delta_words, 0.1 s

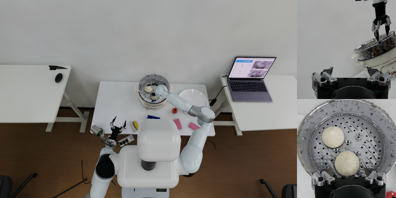R 85 1248 766, -7 91 41, 99 0 16, 83. L -213 1245 533, 28 -2 96, 86 46 -24, 83. Camera 1465, 1 86 50, 100 -1 0

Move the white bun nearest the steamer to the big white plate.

R up 3 away 3 tipaway 0
